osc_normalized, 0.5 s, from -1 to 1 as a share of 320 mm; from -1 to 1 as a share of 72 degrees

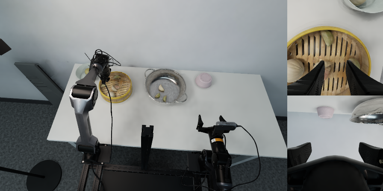R 186 -297 187, 97 1 -25, -3 100 -4, 99. L 440 303 119, 19 11 -98, 98 0 19, 33. Camera -188 26 981, 52 3 -86, 8 -100 1

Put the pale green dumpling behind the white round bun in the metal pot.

[0.000, 0.000, 0.000, 0.000, 0.000, 0.000, -1.00, -0.001, 0.014, -0.033, -0.003, 0.016, 0.014, 0.32]
